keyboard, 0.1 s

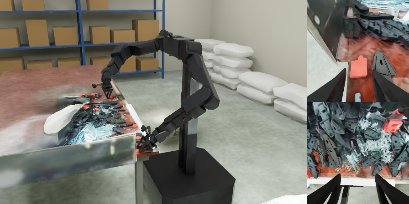R -334 634 1859, 1 100 -1, -31 1 95, 58. L -78 770 1339, -81 53 -25, -29 0 96, 45. Base. Camera 796, 0 34 94, 100 0 0

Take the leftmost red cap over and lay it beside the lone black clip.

R> z2
